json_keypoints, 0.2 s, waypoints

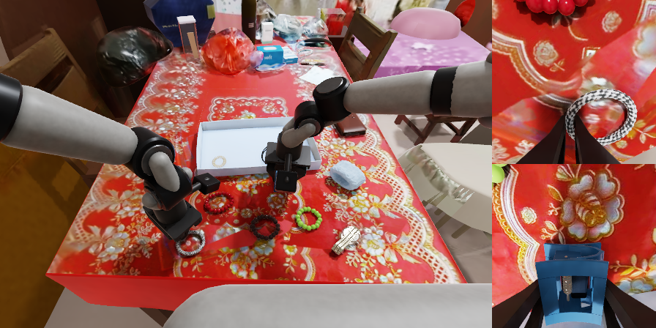R 471 -35 19, 0 0 -100, 17 99 1, 44. L 320 200 15, 1 -1 -100, -66 -75 0, 7. Base. Camera 64 60 493, 70 0 -72, 0 -100 -1
{"right": {"points": [470.3, -36.0, 138.9, 465.4, -67.0, 18.7, 476.0, -3.9, 19.1]}, "left": {"points": [318.2, 200.8, 135.4, 310.4, 189.8, 15.4, 328.7, 210.3, 15.5]}, "base": [0.0, 0.0, 0.000]}

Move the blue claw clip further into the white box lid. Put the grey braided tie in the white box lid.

{"right": {"points": [472.0, -35.7, 194.5, 469.0, -62.5, 74.4, 478.4, -8.5, 74.7]}, "left": {"points": [321.2, 202.0, 191.7, 317.0, 193.6, 71.5, 333.1, 211.5, 72.1]}}
